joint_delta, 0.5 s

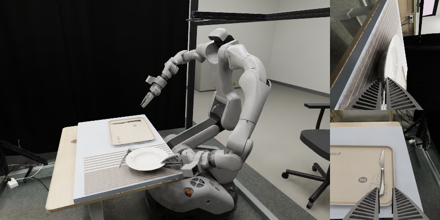R joints -116 -80 30 -149 116 -25 -63, 424 -264 122, 64 -2 -77, -3 -100 0, 27. L joints -1 75 129 -58 -137 40 -60, 491 366 39, 59 -71 -37, 24 -28 93, 6. Camera 777 1157 611, -32 -88 -34, -94 34 0

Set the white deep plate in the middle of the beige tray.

R500500500500500500500501 L417579493403517525583494
